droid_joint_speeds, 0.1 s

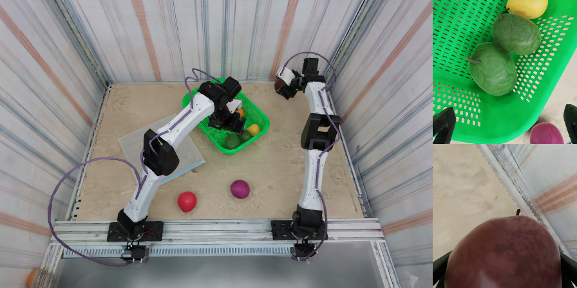R joints -8 150 139 -40 -26 -59, 648 -317 88, 62 36 -70, 74 -56 36, 75. L joints -41 135 140 -81 12 -18, 357 -56 151, 3 -31 -95, -42 -87 27, 90. Camera -165 3 956, 49 0 -87, -1 -100 0

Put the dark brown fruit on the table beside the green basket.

[0.00, 0.07, -0.11, 0.14, 0.00, 0.00, 0.27, -0.01, 0.27, -0.07, 0.14, -0.05, 0.13, 0.06]
